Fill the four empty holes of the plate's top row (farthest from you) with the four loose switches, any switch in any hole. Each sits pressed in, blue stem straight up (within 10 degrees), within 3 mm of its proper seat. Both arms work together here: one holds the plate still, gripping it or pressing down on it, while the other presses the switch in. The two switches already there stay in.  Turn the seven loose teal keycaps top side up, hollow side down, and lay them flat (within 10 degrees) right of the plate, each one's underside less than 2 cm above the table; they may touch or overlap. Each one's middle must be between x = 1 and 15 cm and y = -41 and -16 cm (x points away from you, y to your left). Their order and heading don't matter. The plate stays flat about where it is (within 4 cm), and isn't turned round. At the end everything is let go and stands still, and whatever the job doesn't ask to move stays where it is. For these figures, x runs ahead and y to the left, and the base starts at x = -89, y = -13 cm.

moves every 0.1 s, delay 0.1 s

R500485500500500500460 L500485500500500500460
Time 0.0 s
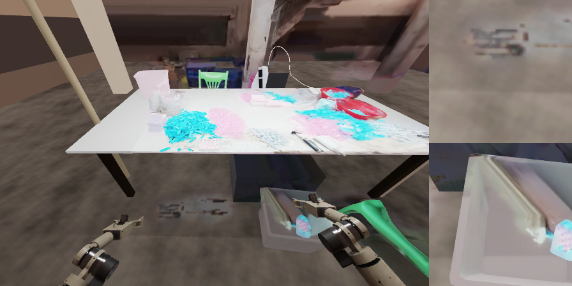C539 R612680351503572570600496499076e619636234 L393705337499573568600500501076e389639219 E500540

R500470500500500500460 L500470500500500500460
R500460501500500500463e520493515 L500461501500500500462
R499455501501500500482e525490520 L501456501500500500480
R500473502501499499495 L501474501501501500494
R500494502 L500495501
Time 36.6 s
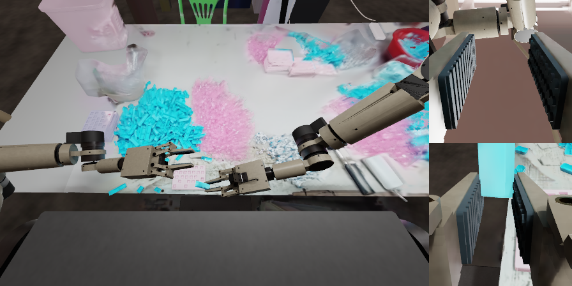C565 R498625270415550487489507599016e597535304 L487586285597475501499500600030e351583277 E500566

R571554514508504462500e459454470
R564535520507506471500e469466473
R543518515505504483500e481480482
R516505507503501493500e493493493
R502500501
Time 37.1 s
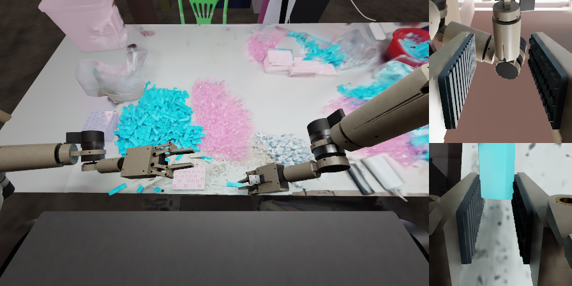C565 R527646276452588499498500600016e580515293 L487586285597475501499500600030e351583277 E500566

hold
hold
hold
L503501501499500501500e502498503
L510505504496501504500e507494510
L520509506492502508500e514489518
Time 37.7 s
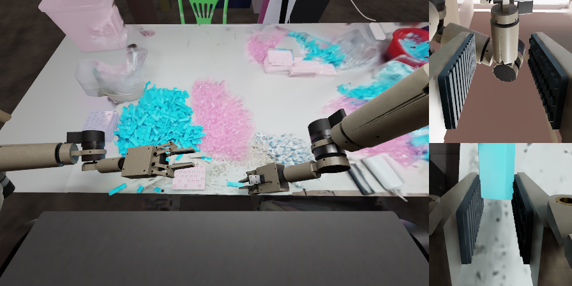C565 R527646276452588499498500600016e579515292 L488587285597477502499502600030e352582279 E500566

L527515506488503512500e520483525
L531523505486504516500e527475530
L531531503484503521500e532467532
L527541501483502526500e537459532
L517550500485500530500e540453528
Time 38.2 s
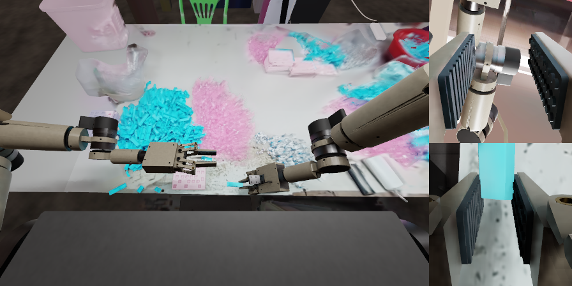C565 R527646276452588499498500600016e579515292 L505604288599515498497534594030e368566294 E500566

L503558502486496534500e543447522
L486560505488493536500e545444515
L468560512491489539500e545442507
L453552517495486538500e543446499
L442541522498483535500e542449493
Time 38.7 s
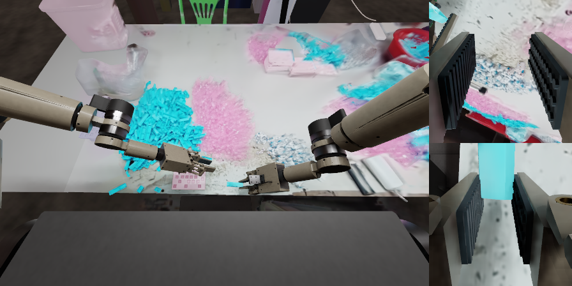C565 R527646276452588499498500600016e579515292 L492636293564576504452537580030e390538301 E500566

L436527526500482532500e537454488
L437515525502482528500e532462486
L444506522504484523500e527470486
L459500516504488516500e519479488
L476499509502493509500e511488493
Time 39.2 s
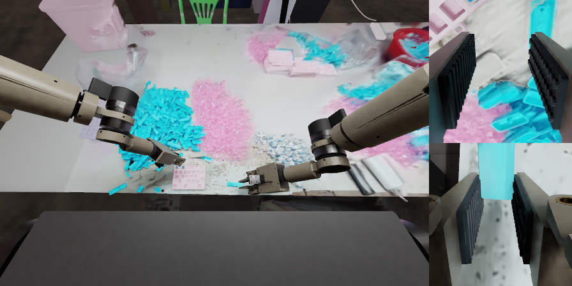C565 R527646276452588499498500600016e579515292 L461644305517597520419503559030e406519296 E500566

L492499504500498503500e503496497
hold
hold
hold
hold
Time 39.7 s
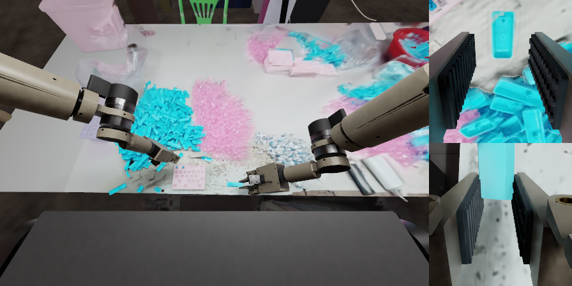C565 R527646276452588499498500600016e578515292 L459644306514597520418500557030e409517295 E500566

R500504500500500494500 L502505503
R501507500500501488500 L504509506
R499506500500501487500 L504510506500501500500
R499507500500500486500e490503498 L505510506
R498507500499500486500 L505510506500501500500
R498506500500500487500 L504510506
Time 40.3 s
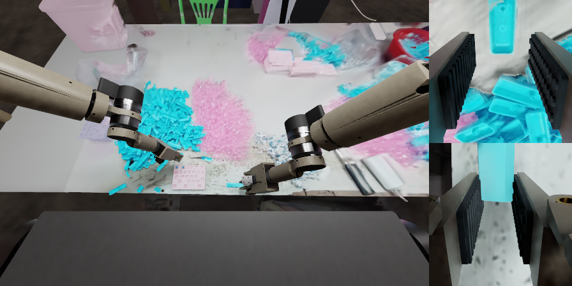C565 R529650277475597500499500600016e573515289 L461649309515597520419500558030e410521297 E500566

R498506499500500487500e480508493 L504510506500501500500
R499507500500499486500 L505510506
R498504500500499493500 L503505503
R498503499 L500503500
R500504500 L500504500
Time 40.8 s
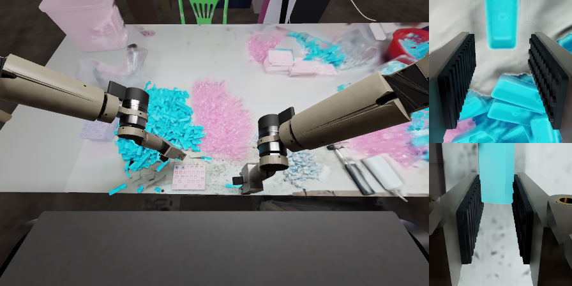C565 R528653277495600500498500600016e566519288 L463653312515597520419500559030e411526298 E500566

R500504500 L500505500
R500504500 L500505500
R500504500 L500504499
R500504500e502507505 L500504499
R500503500500500500514e503506505 L500503500500500500483
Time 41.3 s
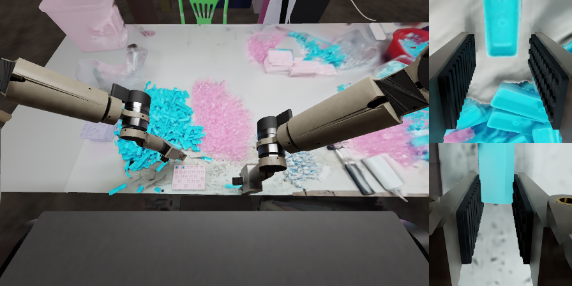C565 R529655277495600500498500600016e566521288 L463655312515597520419500559030e412527298 E500566

R499501499500501500508 L500501500500500500483
L500500500500500500488
L500498500
L499498499
hold
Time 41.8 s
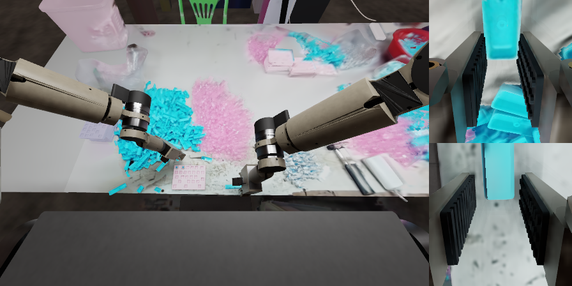C565 R528655277495600500499500600025e566521289 L463655312515597520419500559017e412526298 E500566

R500492500500500500505 L500493500500500500507
R500485500500500500505 L500485500
R499479500 L500479500
R499475500 L500475500
R500485501e510493503 L501485501
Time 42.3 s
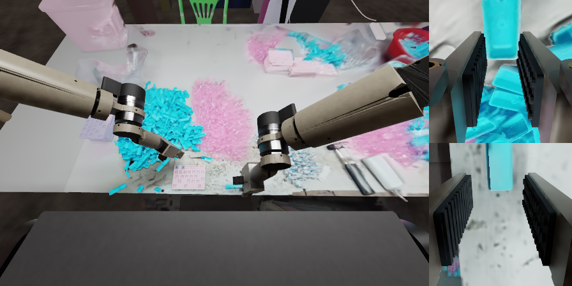C565 R528648276495600500499500600029e568517288 L463648312515597520419500559017e409523297 E500566

R500497501e506501504 L501496501
hold
hold
hold
R498493500500500507500 L502492499503503494500
R496486501501500514500 L504485498507506487500
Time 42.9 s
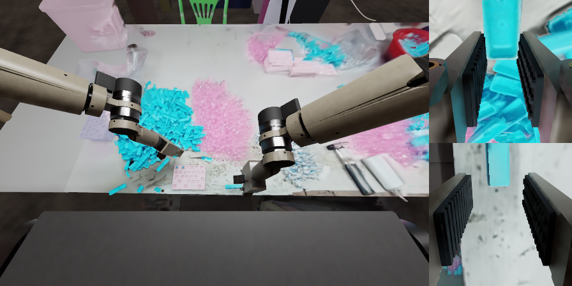C565 R528645277490599500498500600029e573514289 L464644312519596522421502561017e405520297 E500566

R497484503501500514500 L504482496507506486500
R496484503500500514500 L505481494507508487500
R494484503500501515500 L508482493507508486500
R493485503501501514500 L511482489506506485500e434541515
R493485504501501514500 L512482489506506485500
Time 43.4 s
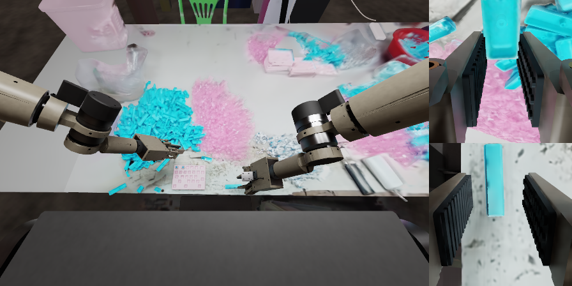C565 R524637278464593501499499600029e583507290 L467635309545584530431511572017e391522295 E500566

R493485505500500514500 L512483487505506485500
R491484504500500515500 L511484488505505485500e430612477
R491484503500500515500e506499500 L511484489505505485500
R492485504500500514500 L511484489506506485500
R492486504500501514500 L511484488506507486500
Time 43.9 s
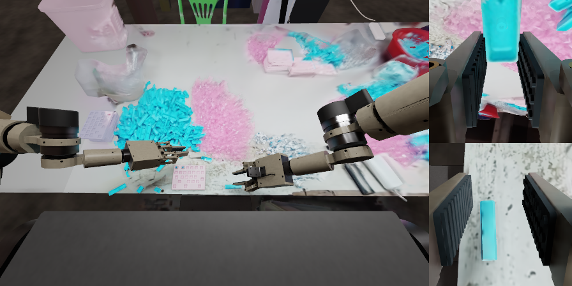C565 R519628280439579501499499600029e589505289 L474624304570563533446517582017e357567288 E500566

R492485504500500515500 L511484488506507486500
R492485504500500514500 L510484490507506486500e484522474
R491485503499500514500 L510484490506506486500
R491485503499500515500 L510484489506507487500
R492486504499500514500 L510484490507507487500
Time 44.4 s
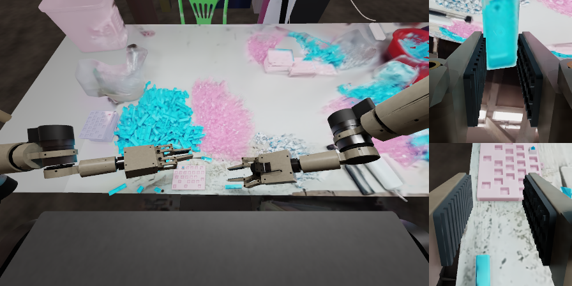C565 R513619281419558500500499600029e597513296 L481614298589537528463519591016e347581275 E500566

R492486503500500514500 L511484490507507486500e497512488
R491484503500500515500 L511484489506507486500e500512492
R492486503499499514500 L510485490506506487500
R491485504499500515500 L511484490507506487500
R491485503499500515500 L511484489507507487500
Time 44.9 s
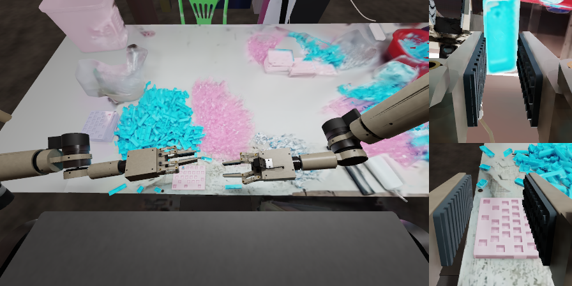C565 R508609284404529499499500600029e604528303 L488603291598505518482512598016e348587271 E500566

R491486502500499514500 L511484489507507486500
R491485504500500514500 L511483489507507486500
R491485504499500515500 L511483489507507486500
R491485503499499515500 L511483489507507486500
R495492501500499508500 L507491494503504493500
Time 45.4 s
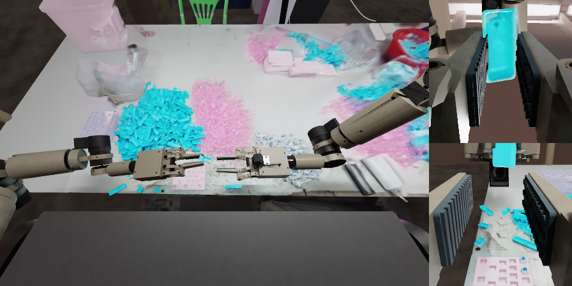C565 R503600286400501498498500600029e606541307 L494593285597476502498500600015e355592274 E500566

L502499499e503498505
hold
hold
hold
hold
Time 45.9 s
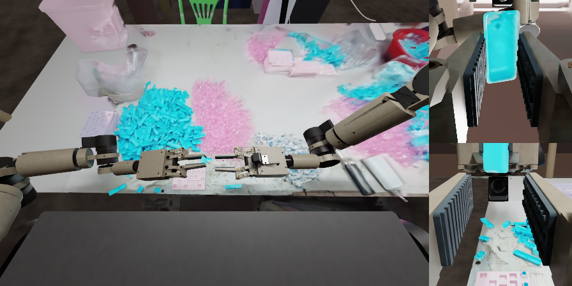C565 R502599285400500498498500600029e605544307 L494593285597475502498500600016e357593276 E500566

R490500500e493502500
R471501499e481505500
R468500497e479505500
R485499497e490502500
R498499499
hold
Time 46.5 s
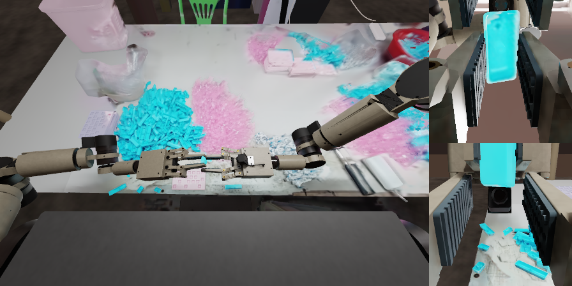C565 R493599285400500498498500600029e600546307 L494593285597475502498500600016e357593275 E500566

hold
hold
R500501500500501500482
R500501500500501500482
R500500500500500500488
hold
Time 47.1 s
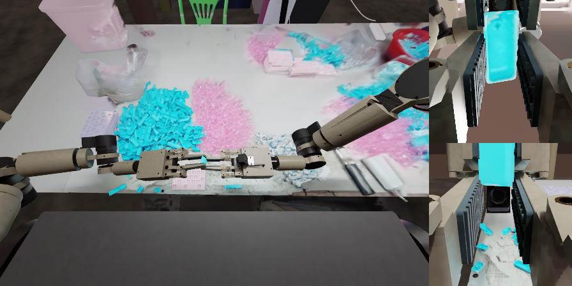C565 R493599285400500498498500600016e600546307 L494593285597475502498500600017e357593276 E500566

hold
hold
R500500500500500500505
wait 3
L500500500500500500515
L500500500500500500515
L500500500500500500511
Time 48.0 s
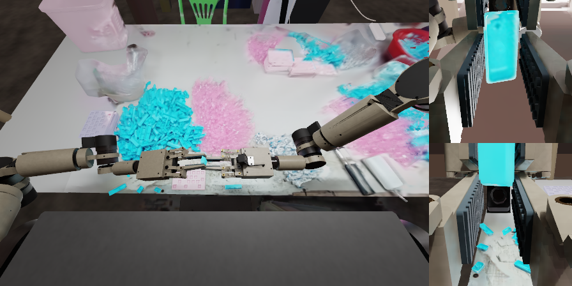C565 R493599285400500498498500600016e600546307 L494593285597475502498500600024e357593275 E500566

hold
hold
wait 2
L494495500
L487490500
L481487500
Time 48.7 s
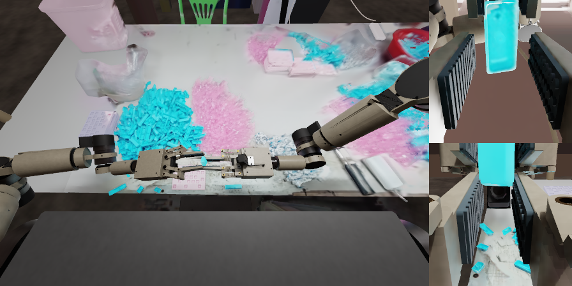C565 R493599285400500498498500600016e600546307 L492591285597475502498500600030e355591275 E500566

L477485500
L487492500
L498499500e499494503
Le501496504
hold
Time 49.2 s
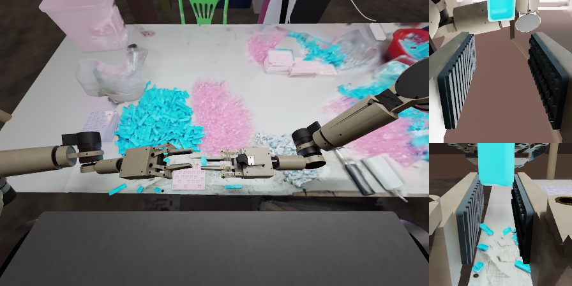C565 R493599285400500498498500600016e600546307 L486587285597475502498500600030e349586274 E500566

hold
hold
hold
hold
R500502500500500499500e500498500
R499508503501501496500e501496500
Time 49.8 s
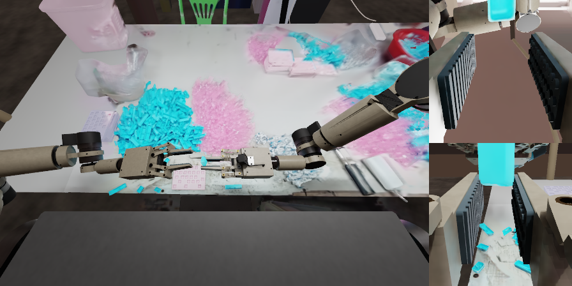C565 R493600285400500498498500600016e600546307 L486587285597475502498500600030e349586274 E500566

R499517506502501492500e502494500
R500523508502501489500e502492500
R502528511503502486500e503490499
R505533512503502483500e503489499
R509536513503502481500e503488499
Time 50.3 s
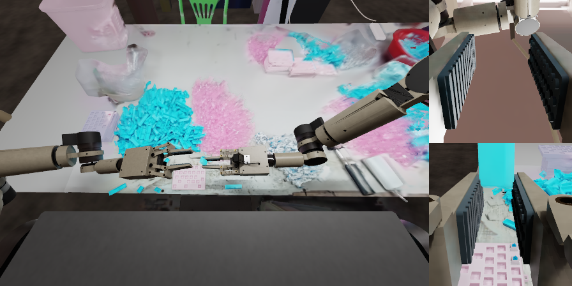C565 R493615290403525502501496600016e601541306 L486587285597475502498500600030e349586274 E500566

R513536513502502480500e503487499
R519537512501502479500e503487498
R524535510501501479500e503487498
R527531507500500480500e503487498
R530527504499500480500e503487497
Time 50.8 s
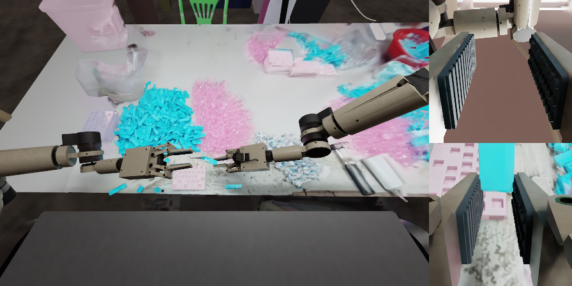C565 R503633295419558505501493600016e602535306 L486587285597475502498500600030e349586274 E500566

R532523501498500481500e503487497
R531518498498500483500e503488497
R531514497498500484500e503489497
R527509495497499487500e503490497
R522506495498499490500e502493498
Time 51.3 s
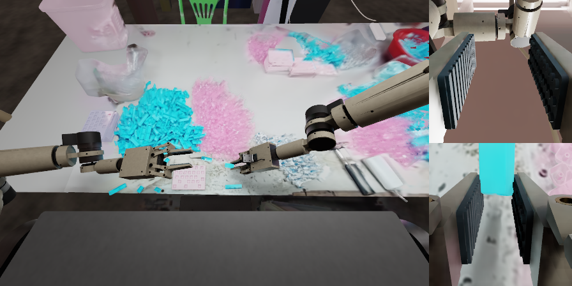C565 R521645294444583501499498600016e604528304 L486587285597475502498500600030e349586274 E500566

R516503497499500493500e500494498
R509502498499500495500e502497499
R502500500e502500500
hold
hold
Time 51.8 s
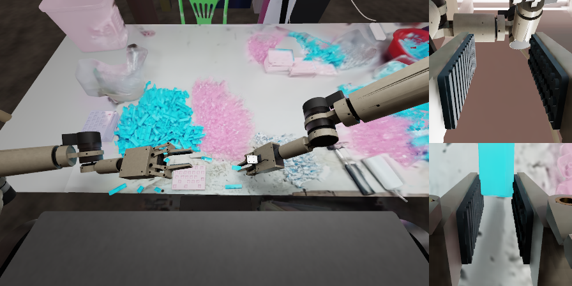C565 R527646293452588500499500600016e604526304 L486587285597475502498500600030e349586274 E500566

hold
hold
L501501503e501500501
L506506510500498503500e504499505
L512513520500495506500e508497510
L516518528501494508500e512496514
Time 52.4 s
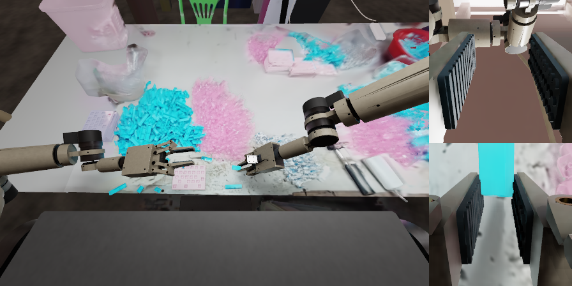C565 R527646293452588500499500600016e605526304 L489590290598480506494500600030e352585277 E500566

L520525533501493512500e515494517
L523531537501492515500e519492520
L523537538501492518500e523490523
L521541537501493520500e525486524
L518545534502495522500e528484524
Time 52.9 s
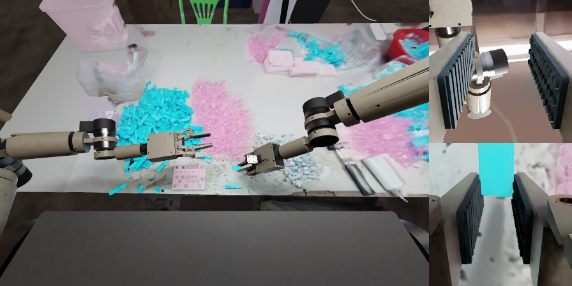C565 R527646293452588500499500600016e605526304 L500609310597511520480495598030e363579287 E500566

L514548530502497525500e531481523
L509548524501499527500e533478522
L504544517501501527500e534476520
L498541510500503528500e535474518
L493534503499505527500e535473515
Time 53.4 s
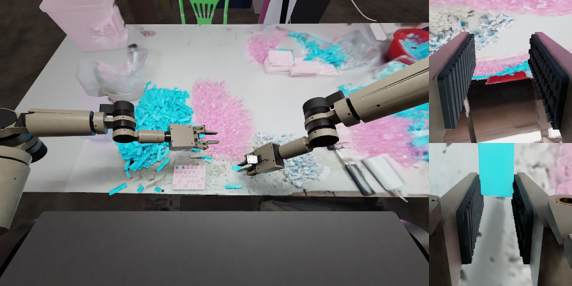C565 R527646293452588500499500600016e605526303 L503636322578558522485484598030e380568299 E500566

L488529496498507527500e535472512
L486520492498508525500e534473508
L484513488497508522500e532474505
L483508485496509520500e530475503
L485502483496509518500e528478500
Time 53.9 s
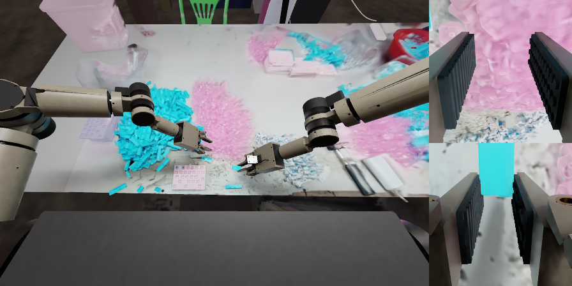C565 R527646293452588500499500600016e605526303 L494647316545589507508488599030e397554303 E500566

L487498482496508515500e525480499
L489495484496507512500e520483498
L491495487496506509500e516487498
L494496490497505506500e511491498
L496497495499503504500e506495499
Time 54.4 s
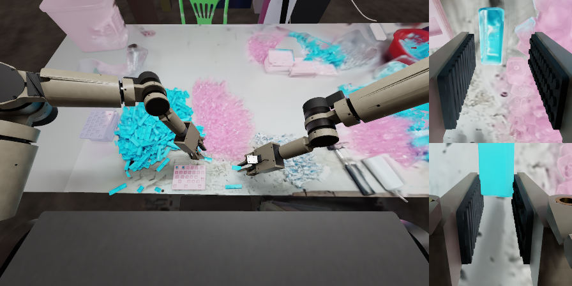C565 R527646293452588500499500600016e604526303 L488645308526596495521499598030e408546303 E500566

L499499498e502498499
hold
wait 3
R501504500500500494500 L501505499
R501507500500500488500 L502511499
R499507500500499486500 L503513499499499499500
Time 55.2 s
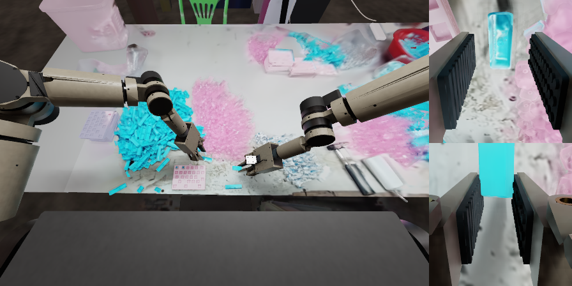C565 R528647293459591499499500600016e601526303 L488646307524597495523500597030e410546302 E500566

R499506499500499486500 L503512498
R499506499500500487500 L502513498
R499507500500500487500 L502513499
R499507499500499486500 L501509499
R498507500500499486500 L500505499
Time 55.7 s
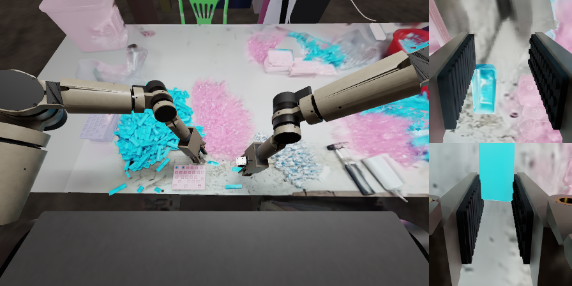C565 R529651293485599499498500600016e586526301 L489653307525597494522500598030e411550302 E500566

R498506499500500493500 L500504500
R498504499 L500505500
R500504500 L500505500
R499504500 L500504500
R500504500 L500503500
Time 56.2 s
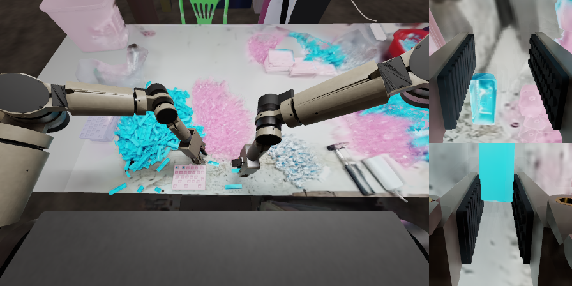C565 R528654293495600499498501600016e578529299 L489655307525597494522500598030e412552302 E500566

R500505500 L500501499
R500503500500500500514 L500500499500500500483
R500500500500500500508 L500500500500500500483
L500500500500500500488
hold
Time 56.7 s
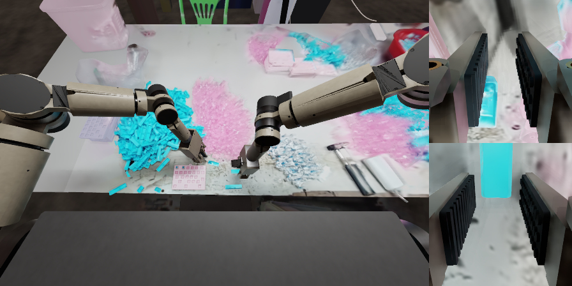C565 R528655293495600499498501600025e578530299 L489655307525597494522500598015e412552302 E500566

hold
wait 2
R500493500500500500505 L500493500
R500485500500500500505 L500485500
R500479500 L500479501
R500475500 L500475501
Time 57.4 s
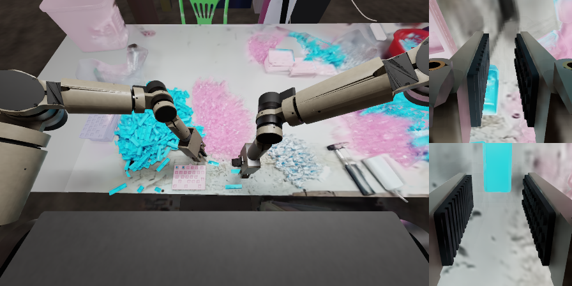C565 R528651293495600499498501600028e579528299 L489651307525597494522500597014e411550302 E500566

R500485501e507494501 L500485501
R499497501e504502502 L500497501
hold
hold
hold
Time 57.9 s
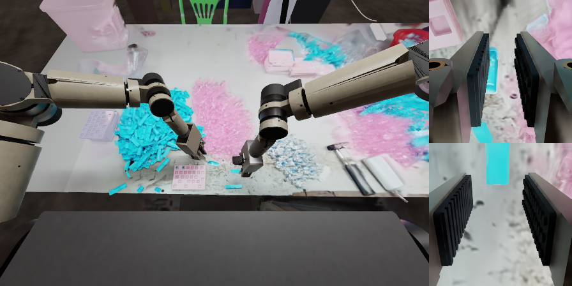C565 R528646293495600499498501600029e581524299 L489646307525597494522500597014e410546302 E500566

L500495500500499500516
L500490500500499500516
L500488500500500500511
L500488500
L500494501
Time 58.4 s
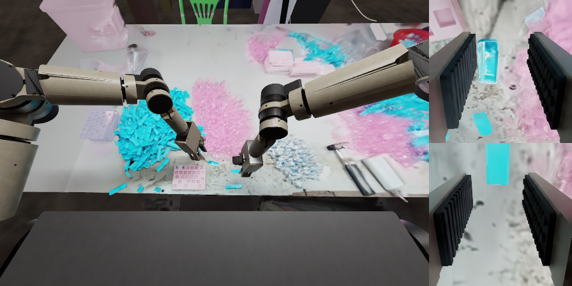C565 R528646293495600499498501600029e581524299 L489641307525597494522500598029e410544302 E500566

L500499501
hold
hold
L502502499500501503500e509501499
L506507498502503508500e529502494
L512511495503505513500e547504488
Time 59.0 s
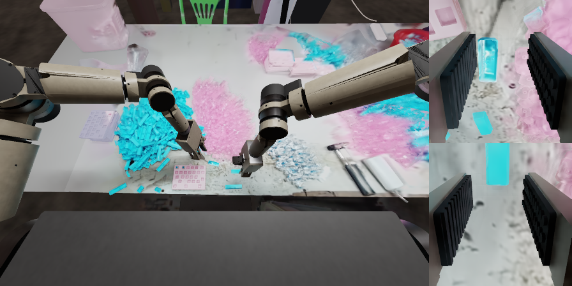C565 R528646293495600499498501600029e581524298 L490642307519598495523501597029e416544300 E500566

L515509491504505515500e555506481
L516505488505504512500e548506479
L512502490503503508500e532504484
L505501495501501503500e513502493
hold
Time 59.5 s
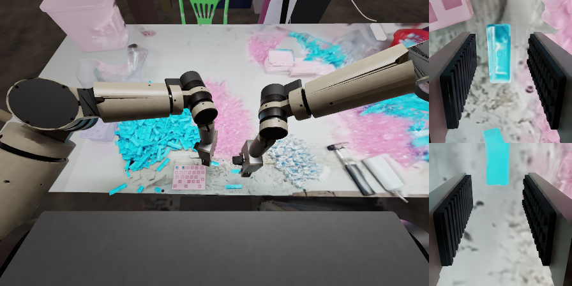C565 R528646293495600499498501600029e581524298 L496645303500600500529500596029e436546293 E500566

hold
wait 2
L500506500
L500512499500499500500
L499513499
L499513499499498500500
